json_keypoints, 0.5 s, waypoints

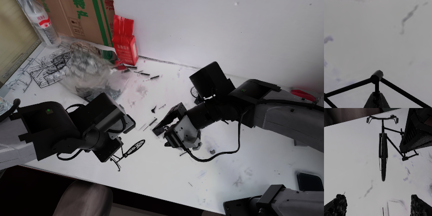R 225 -130 150, -11 77 -62, 73 49 48, 54. L 244 17 77, 16 -22 -96, -81 -59 0, 2. Camera 78 -73 576, 48 -14 -87, -15 -99 7
{"right": {"points": [238.0, -223.0, 225.0, 197.8, -148.1, 132.5, 252.2, -112.0, 168.0]}, "left": {"points": [224.9, 43.7, 191.9, 235.4, 10.4, 76.6, 253.0, 23.2, 76.5]}}

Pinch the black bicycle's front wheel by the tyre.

{"right": {"points": [238.2, -203.5, 219.6, 205.5, -126.8, 125.8, 258.4, -92.8, 164.0]}, "left": {"points": [223.5, 44.4, 191.5, 234.2, 12.0, 76.1, 250.4, 23.8, 76.0]}}
